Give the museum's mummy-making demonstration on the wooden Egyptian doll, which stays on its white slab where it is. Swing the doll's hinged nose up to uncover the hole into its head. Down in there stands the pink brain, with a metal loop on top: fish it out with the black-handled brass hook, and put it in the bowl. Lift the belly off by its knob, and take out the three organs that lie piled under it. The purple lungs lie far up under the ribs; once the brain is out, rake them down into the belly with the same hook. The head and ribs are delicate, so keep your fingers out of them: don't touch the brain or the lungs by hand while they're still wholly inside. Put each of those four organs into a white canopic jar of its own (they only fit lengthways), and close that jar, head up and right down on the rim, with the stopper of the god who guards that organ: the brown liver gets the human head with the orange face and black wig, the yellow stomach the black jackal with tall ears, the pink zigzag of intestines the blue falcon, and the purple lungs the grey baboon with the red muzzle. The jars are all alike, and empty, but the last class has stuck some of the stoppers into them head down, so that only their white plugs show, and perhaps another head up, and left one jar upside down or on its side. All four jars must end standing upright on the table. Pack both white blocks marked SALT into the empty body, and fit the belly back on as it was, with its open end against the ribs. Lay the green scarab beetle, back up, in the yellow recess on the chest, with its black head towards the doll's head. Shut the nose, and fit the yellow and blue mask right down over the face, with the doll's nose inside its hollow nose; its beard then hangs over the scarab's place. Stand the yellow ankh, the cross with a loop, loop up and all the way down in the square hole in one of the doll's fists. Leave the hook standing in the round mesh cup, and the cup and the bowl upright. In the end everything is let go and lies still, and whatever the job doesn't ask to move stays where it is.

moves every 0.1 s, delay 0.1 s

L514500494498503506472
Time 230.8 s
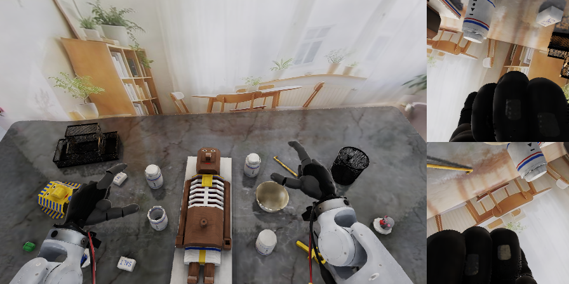C549 R552647351421534550449508414095e582615219 L441647331576551541463483591092e412612202

L528501489495505513472
L524499491497504509489
L525498491497505508500
L529501488495506513500
L524498490497505509500
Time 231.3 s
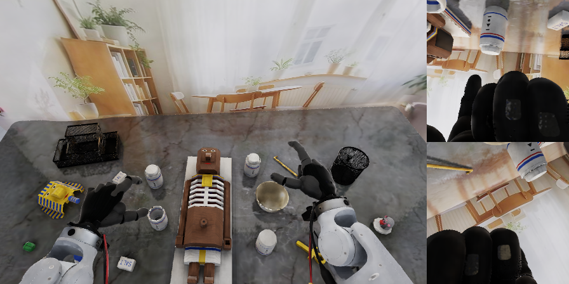C549 R552647351421534550449508414095e582615219 L449648328569564533470483594062e411611201

L525497490497505508500
L529501488495505513500
L525497492497504509500
L526496492497505508500
L529499489495506513500
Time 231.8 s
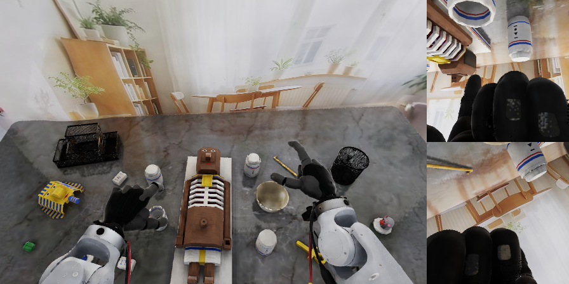C549 R552647351421534550449508414095e582615219 L463649322556580522482486597062e410611202

L525497492497505508500
L526496493498505508500
L529499489496505513500
L526496492497504508500
L524496493498504507500
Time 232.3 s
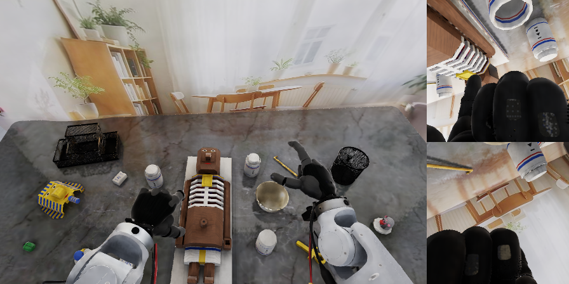C549 R552647351421534550449508414095e582615219 L474649317540591511492491599062e411613207

L523499493497504509500
L527498491496505508500
L516497496498503504500
L513497497499503503500
L512499496499502505500
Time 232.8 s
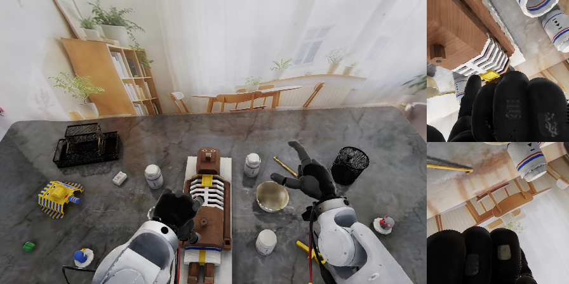C549 R552647351421534550449508414095e582615219 L484649314529596504499496600062e416617213

L514498496499502505500
L511499497499502504500
L509500497499502503500
L508500497499502503500
L508500497499502503500
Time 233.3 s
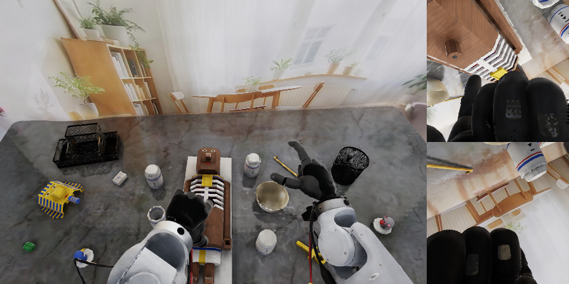C549 R552647351421534550449508414095e582615219 L489649312521598501503498600062e420618216

L508500498499502503500
L506500499
L503500500
hold
hold
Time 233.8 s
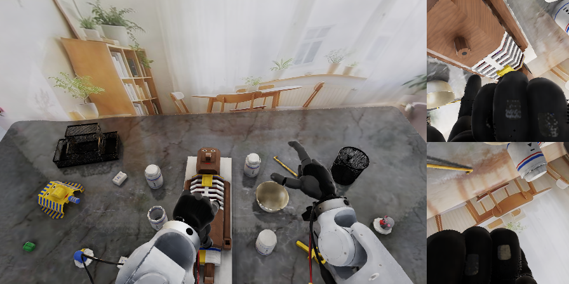C549 R552647351421534550449508414095e582615219 L492649311518598500505499600062e422619218

hold
L505504507499500501471
L509506512499500501471
L509505513500500501489
L506507508500500500491
L504509505500500500488
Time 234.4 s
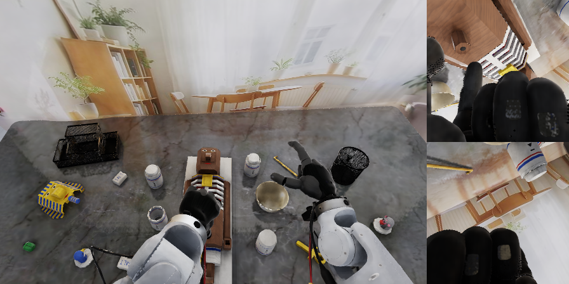C549 R552647351421534550449508414095e582615219 L495651315517599499505500600031e425620221

L502509503500500500495
L502507503
L502507501
L502507500
L501507500
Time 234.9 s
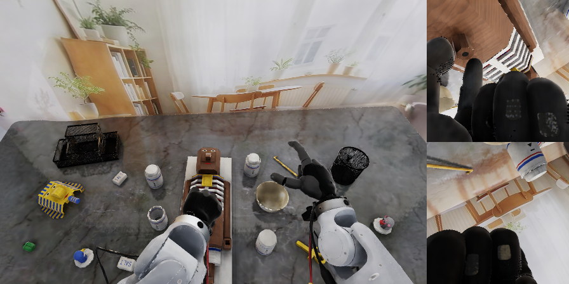C549 R552647351421534550449508414095e582615219 L496655316517599499505500600023e426620222

L500505500
L500503499
hold
hold
hold
L500500500500500500478
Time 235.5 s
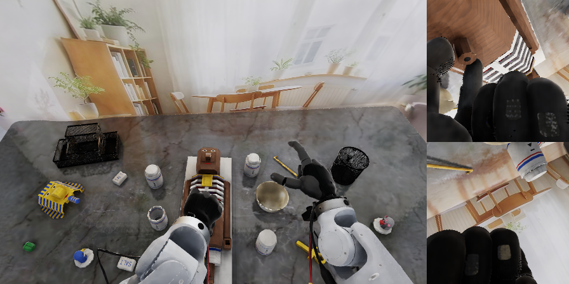C549 R552647351421534550449508414095e582615219 L496656316517599499505500600023e426620222

L500500500500500500478
L500500500500500500490
L500500500500500500490
L500500500500500500490
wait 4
L500490500
L500481500
L500473501
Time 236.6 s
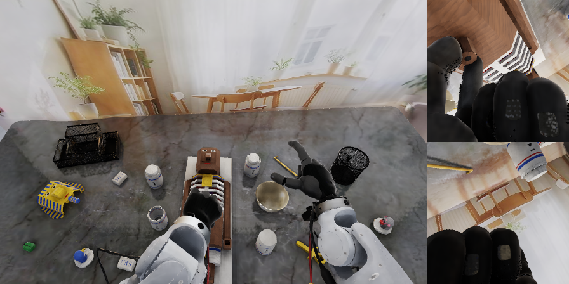C549 R552647351421534550449508414095e582615219 L496655316517599499505501600013e426620222

L499471502
L487471505
L477471507
L467479510
L464487511
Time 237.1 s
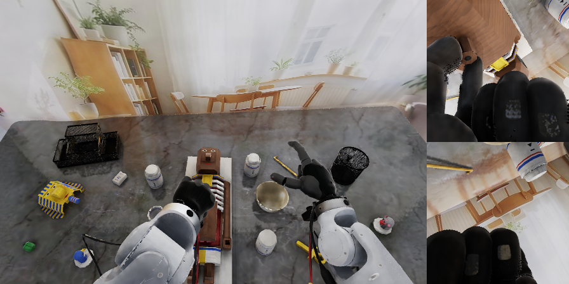C549 R552647351421534550449508414095e582615219 L490643317517599498505501600013e423620223

L462493510
L462496508
L462497508
L461498509
L461498509
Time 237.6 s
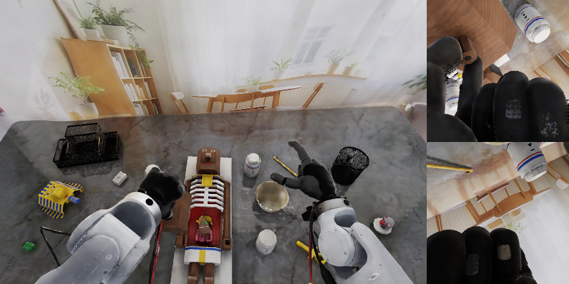C549 R552647351421534550449508414095e582615219 L472641321517598498505501600013e412615221

L461498508
L461498508
L461501509
L461504509
L463505508
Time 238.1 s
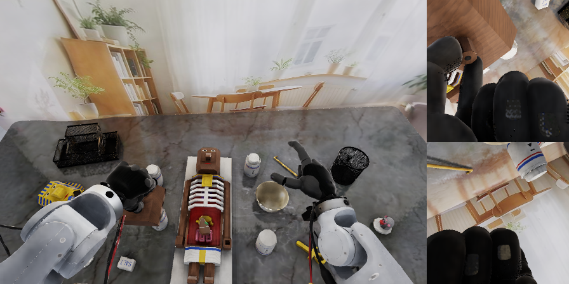C549 R552647351421534550449508414095e582615219 L456640324518598499505500600013e403610218

L466512507
L467520506
L470523504
L473524504
L478523504
